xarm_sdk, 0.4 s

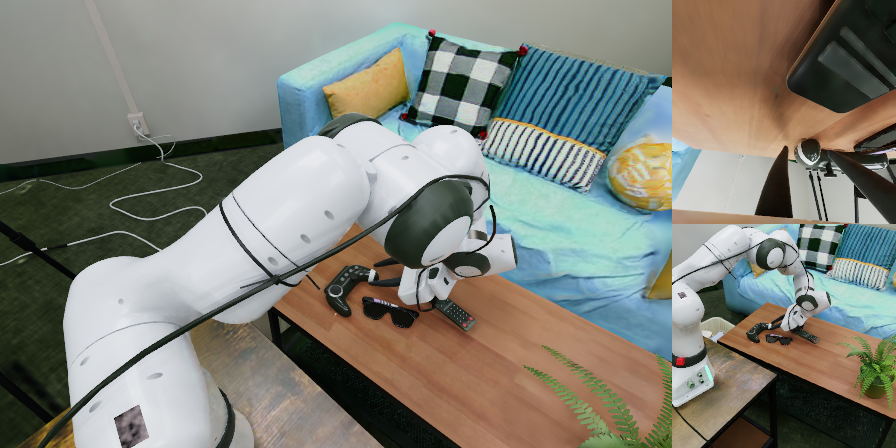R 533 54 20, -32 75 -58, -92 -39 0, 58. Camera 11 -260 808, 53 47 -71, 66 -75 1
arm.set_servo_cartesian([532.7, 54.4, 20.1, -180.0, 54.4, -66.8])
arm.set_gripper_position(581)

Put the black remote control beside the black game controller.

arm.set_servo_cartesian([529.8, 54.5, 21.4, -180.3, 54.3, -66.6])
arm.set_gripper_position(584)
